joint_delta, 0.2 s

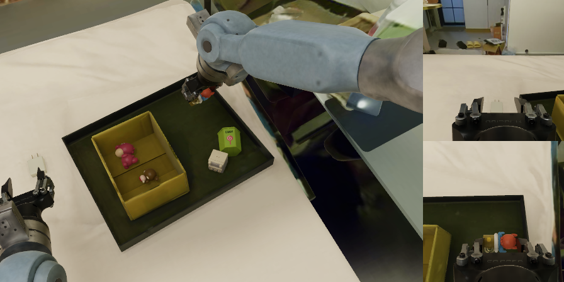R joints -146 -80 82 42 142 -40 24, 764 -131 122, 40 1 -92, 11 -99 3, 53. L joints 33 -53 2 -89 -56 24 -28, 700 269 148, 90 -1 -44, 0 -100 1, 55. Camera 186 104 892, 49 -22 -84, -41 -91 0

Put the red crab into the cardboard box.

R514501490505492484479459 L492508514500492494495501
